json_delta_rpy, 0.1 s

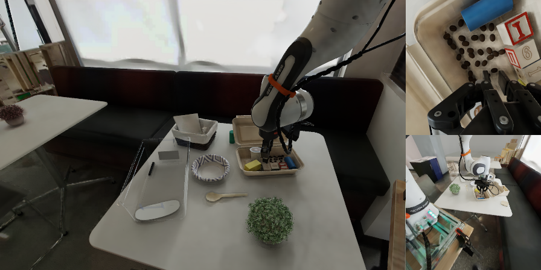R 504 -176 31, -2 -2 -100, -22 98 -2, 20. Camera 281 454 580, 55 -62 -56, -78 -63 -6

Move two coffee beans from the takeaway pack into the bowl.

{"arm": {"position": {"x": -0.1, "y": 0.1, "z": -1.7}, "grip": 0.24}}
